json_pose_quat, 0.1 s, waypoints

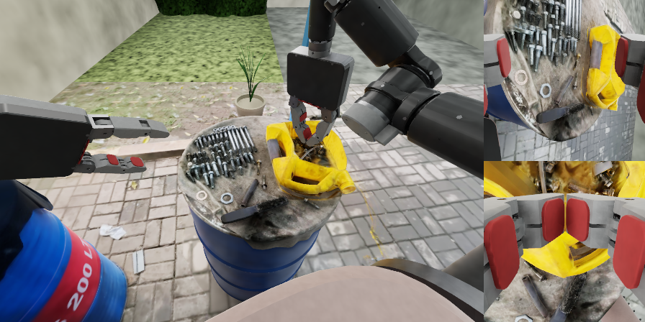R 437 -417 142, -3 -15 -99, -96 -29 7, 9. L 515 22 217, 30 -74 -61, -11 -66 74, 106. Base. Head -24 47. Camera 72 -33 571, 63 -27 -72, -41 -91 -1
{"right": {"position": [0.437, -0.417, 0.142], "rotation": [0.069, 0.801, -0.594, 0.034], "gripper": 0.009}, "left": {"position": [0.515, 0.022, 0.217], "rotation": [0.413, 0.896, 0.013, 0.162], "gripper": 0.106}, "base": [0.000, 0.000, 0.000], "head": [-0.419, 0.819]}

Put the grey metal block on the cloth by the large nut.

{"right": {"position": [0.428, -0.435, 0.155], "rotation": [0.067, 0.782, -0.619, 0.031]}, "left": {"position": [0.515, 0.021, 0.216], "rotation": [0.415, 0.895, 0.014, 0.161]}, "base": [0.000, 0.000, -0.005], "head": [-0.413, 0.819]}
